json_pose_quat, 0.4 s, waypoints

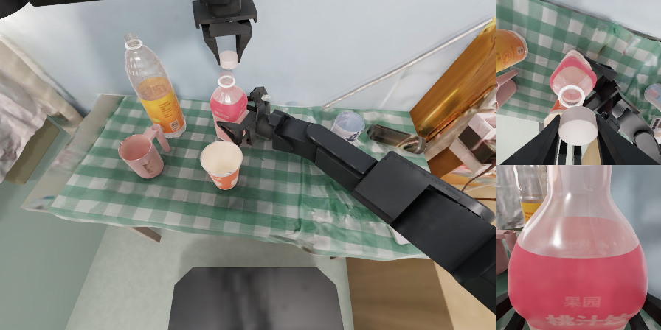R 625 71 92, 50 86 -8, 86 -50 1, 89. L 630 64 246, 1 0 -100, 19 -98 0, 36. Base. Camera 220 23 521, 50 0 -87, 0 -100 0
{"right": {"position": [0.625, 0.071, 0.092], "rotation": [0.336, -0.637, -0.369, -0.588], "gripper": 0.089}, "left": {"position": [0.630, 0.064, 0.246], "rotation": [0.000, -0.996, -0.094, -0.005], "gripper": 0.036}, "base": [0.000, 0.000, 0.000]}

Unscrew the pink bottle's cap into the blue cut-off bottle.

{"right": {"position": [0.621, 0.074, 0.101], "rotation": [0.341, -0.632, -0.371, -0.589], "gripper": 0.090}, "left": {"position": [0.629, 0.064, 0.246], "rotation": [0.001, -0.996, -0.094, -0.005], "gripper": 0.000}}
